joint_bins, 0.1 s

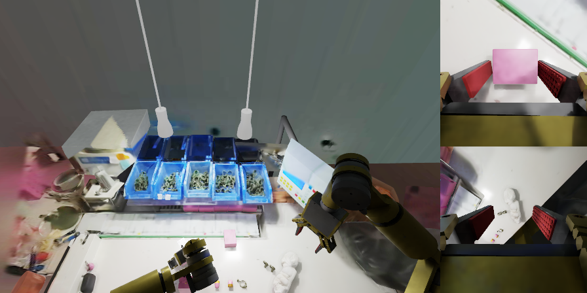R joints -68 83 -141 118 27 -125 -66, 368 -281 239, 0 0 -100, -78 -63 0, 64. L joints -93 -110 149 -64 29 87 -100, 409 144 23, 31 21 -93, 58 -81 1, 72. Torso joints 402. Base. Camera 59 2 914, 75 0 -66, 0 -100 0

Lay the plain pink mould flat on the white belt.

120 135 123 119 116 136 143 178 128 128 128 128 128 128 128 183 128 128 128 128
